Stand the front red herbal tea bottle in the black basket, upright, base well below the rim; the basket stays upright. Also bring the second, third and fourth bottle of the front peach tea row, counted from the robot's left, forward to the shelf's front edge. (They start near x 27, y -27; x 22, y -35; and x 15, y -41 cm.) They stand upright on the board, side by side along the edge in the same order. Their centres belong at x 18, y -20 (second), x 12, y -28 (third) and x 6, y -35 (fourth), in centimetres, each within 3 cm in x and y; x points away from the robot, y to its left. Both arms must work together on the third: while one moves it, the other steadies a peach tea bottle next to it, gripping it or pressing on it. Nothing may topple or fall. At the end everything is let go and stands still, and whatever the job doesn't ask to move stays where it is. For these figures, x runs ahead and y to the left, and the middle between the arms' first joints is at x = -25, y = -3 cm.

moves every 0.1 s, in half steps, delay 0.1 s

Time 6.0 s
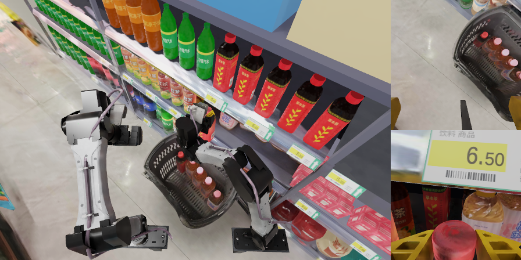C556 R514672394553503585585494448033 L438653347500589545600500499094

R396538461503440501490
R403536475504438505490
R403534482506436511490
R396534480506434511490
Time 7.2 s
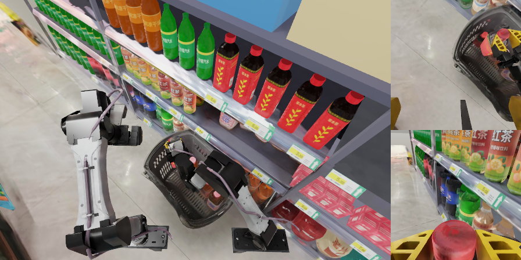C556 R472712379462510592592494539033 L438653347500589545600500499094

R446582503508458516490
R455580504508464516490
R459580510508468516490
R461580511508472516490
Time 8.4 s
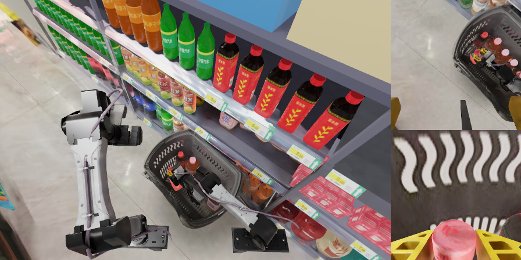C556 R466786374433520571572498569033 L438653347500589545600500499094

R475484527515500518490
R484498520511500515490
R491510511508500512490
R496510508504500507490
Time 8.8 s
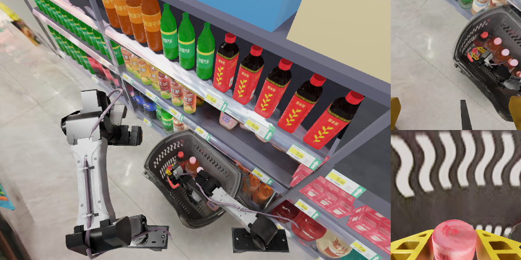C556 R463787377431511572572499569033 L438653347500589545600500499094

R501510502
R504510501
R504508501
R504508499
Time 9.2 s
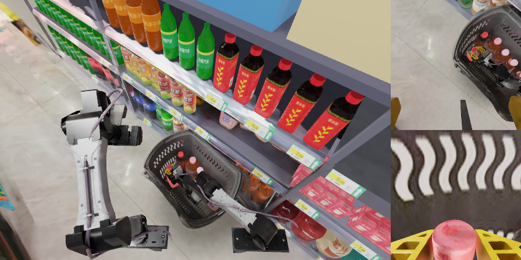C556 R462787377431508572572499569033 L438653347500589545600500499094

R504508499
R504510499
R504510501
R504508501
R504510499
R504510499
R504508499
R504508501
R504510501498500501530
R504510499498500501530
R504508499498500501524
R504508501
R504506501
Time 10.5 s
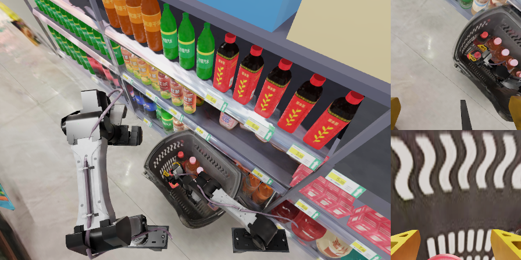C556 R462788377431508572572499569061 L438653347500589545600500499094

R504506501
R501472504499500503500
R496438508501500504500
R496398508499502503500
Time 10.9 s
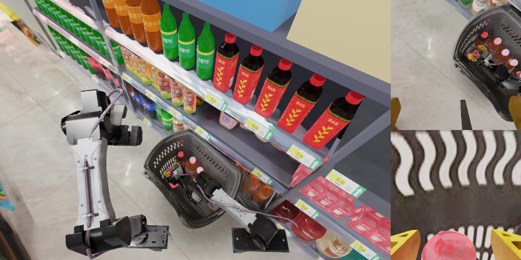C556 R463789376431511572572499569061 L438653347500589545600500499094

R485350520502502506500
R481324519502504506500
R487324511501506504500
R498324501499506503500
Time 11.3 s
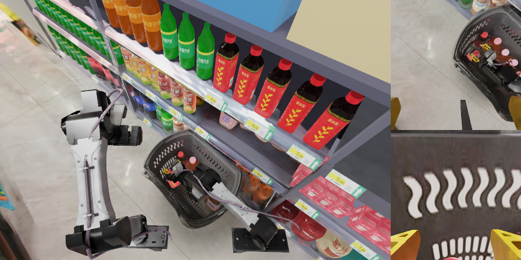C556 R464772375432516571572499569061 L438653347500589545600500499094

R508324497497508503500
R511318494497510505500
R512312492500512506500
R528318482497518505500
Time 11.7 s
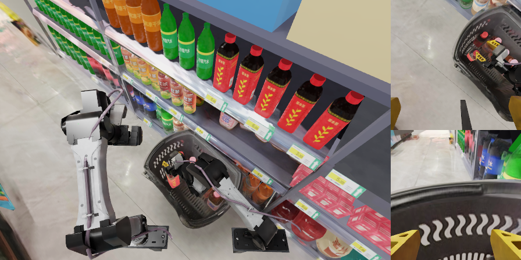C556 R466747374434521572574499568061 L438653347500589545600500499094

R541324471495522504500
R560338465493526504500
R574348463493530504500
R589366458491536505500
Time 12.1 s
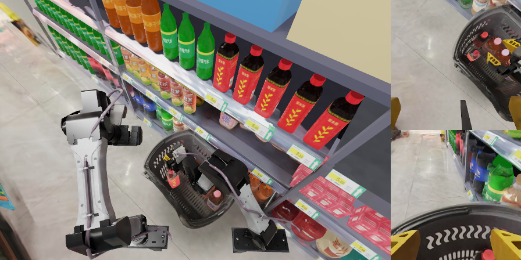C556 R473722369441527576579499561061 L438653347500589545600500499094

R597378455491538505500
R599388454491540505500
R601396456491542505500
R595402458494540506500
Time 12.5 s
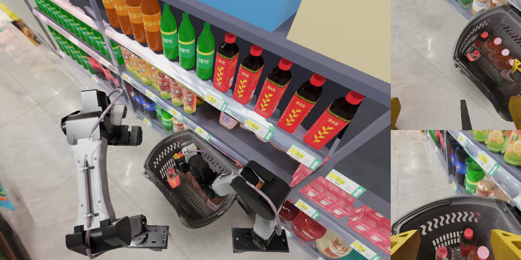C556 R489705361456537581588499548061 L438653347500589545600500499094

R592408461496538508500
R580400469499536511500
R573390473500536513500
R569390473501534515500
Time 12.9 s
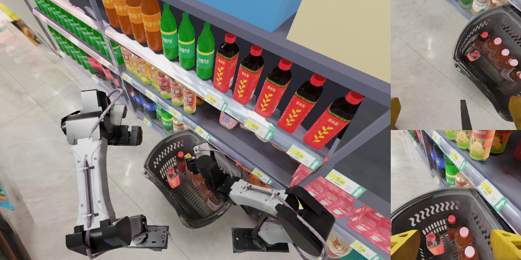C556 R503693353471545584594498533061 L438653347500589545600500499094

R566386476503534516500
R571392472503534516500 L520502497506504498494
R575400471501534515500 L538504494511506494494
R581402471501534515500 L570512494521512493500
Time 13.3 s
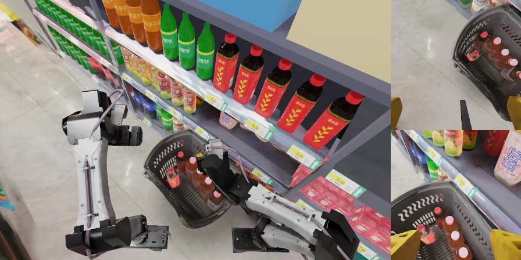C556 R514683348482550585598498522061 L438654347500590545600500499091

R586402473501536515500 L590516493529514492500
R587406471497534516500 L621526489534518487500
R587410469493532517500 L635534488534518482500
R595410464493534517500 L642540490533518480500
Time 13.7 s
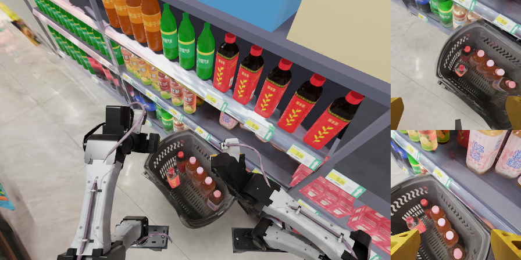C556 R528673340495557582600497509061 L453657347509581558599498486089

R601410460492534520500 L640542491533516478500
R609412453487534519500 L632544492530512482500
R613414447482532516500 L624544492530510482500
R601432456477528514500 L616556499523508488500
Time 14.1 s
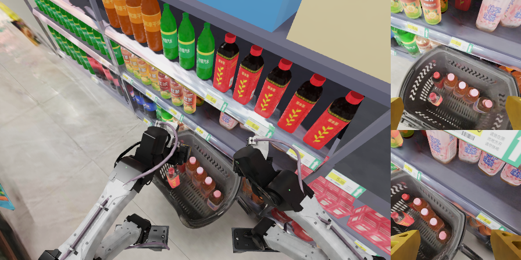C556 R550660331511568572599497487061 L485664347533561572593492464089

R584450468474522511500 L611570503520508496500
R570458470475512508500 L602566504521508499500
R559464474477506508500 L595560500522510501500
R543468477485498507500 L586544499525510498500
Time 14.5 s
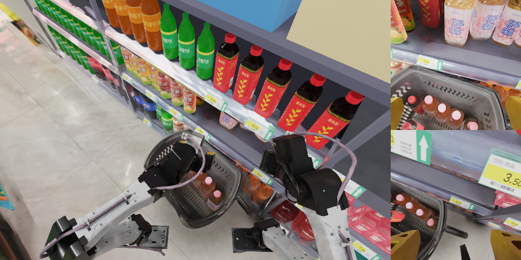C556 R568651323522579558594499466061 L507673347545547576588491453089

R530470482491494505500 L585540497525512498500
R508478491497488503500 L583544495524512503500
R496486499501488502500 L583544495524512503500
R492492503503490501500 L590528499527512499500
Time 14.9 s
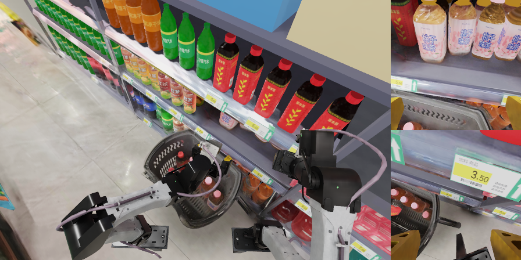C556 R574648320521583552593499464061 L524678347555531578583492445089

R498492501 L598512503530512494500
R500492500 L602520502528512495500
R500492500 L608524500528512497500
R500490500 L620524500530510494500
